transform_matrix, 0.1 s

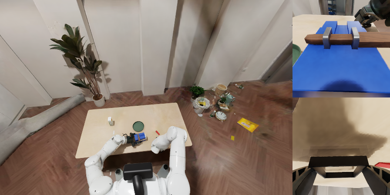R 450 -261 19, 50 -43 -75, 67 74 3, 68. L 479 6 16, 18 -88 -45, -98 -20 -1, 65. Camera -78 -30 1257, 68 -5 -73, -7 -100 0
right matrix: -0.542 0.673 0.503 0.450 0.517 0.739 -0.432 -0.261 -0.662 0.026 -0.749 0.019; gripper: 0.068
left matrix: 0.081 -0.980 0.184 0.479 -0.438 -0.201 -0.876 0.006 0.895 -0.010 -0.445 0.016; gripper: 0.065

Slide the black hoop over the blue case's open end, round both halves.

right matrix: -0.550 0.701 0.455 0.457 0.631 0.705 -0.324 -0.243 -0.548 0.109 -0.830 0.034; gripper: 0.027
left matrix: 0.073 -0.980 0.188 0.480 -0.353 -0.201 -0.914 0.008 0.933 0.001 -0.360 0.022; gripper: 0.023
